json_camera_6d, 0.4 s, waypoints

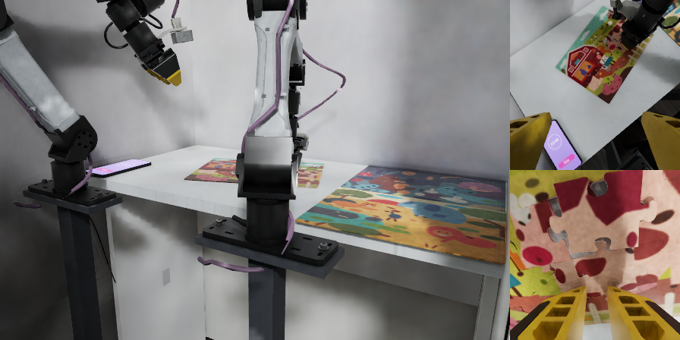R 61 8 953, -5 96 27, 89 17 -42, 20. L -190 -205 931, 53 74 40, 37 22 -90, 94. Camera 260, 0 -97 -25
{"right": {"position": [0.061, 0.008, 0.953], "rotation": [0.451, -0.219, 0.865, 0.891, 0.169, -0.422], "gripper": 0.020}, "left": {"position": [-0.190, -0.205, 0.931], "rotation": [0.761, -0.628, 0.159, 0.373, 0.224, -0.900], "gripper": 0.094}}

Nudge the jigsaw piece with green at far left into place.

{"right": {"position": [0.062, -0.012, 0.950], "rotation": [0.453, -0.203, 0.868, 0.891, 0.143, -0.431], "gripper": 0.020}, "left": {"position": [-0.190, -0.205, 0.931], "rotation": [0.763, -0.627, 0.157, 0.372, 0.227, -0.900], "gripper": 0.094}}
